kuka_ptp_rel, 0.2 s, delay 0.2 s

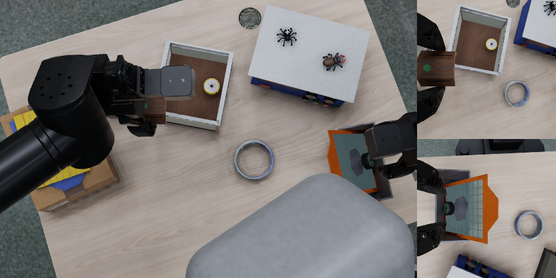R joints -67 -90 113 -136 -18 37 27, 200 -298 132, 2 25 -97, 99 -12 -1, 43. L joints -67 40 -90 -107 5 45 -59, 405 75 174, -5 -24 -97, -95 32 -3, 56. Camera 157 50 1233, 15 -5 -99, -31 -95 0

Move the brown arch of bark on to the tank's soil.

R: GRIP(43.8)
L: PTP_REL {A1 0.09, A2 -5.80, A3 -0.32, A4 8.25, A5 -0.46, A6 -3.09, A7 -0.53}
L: GRIP(51.3)
